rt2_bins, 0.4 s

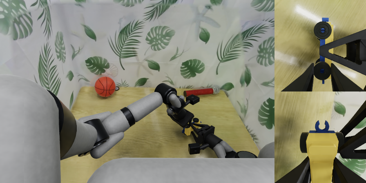R 398 -212 78, 82 46 -34, 30 16 94, 30. L 399 -179 107, -3 -56 -83, -81 -47 34, 26. Base. Camera 63 59 666, 70 -1 -72, 0 -100 1

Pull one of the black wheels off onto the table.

0 128 128 130 129 129 128 229 130 130 139 127 129 126 227 128 128 128
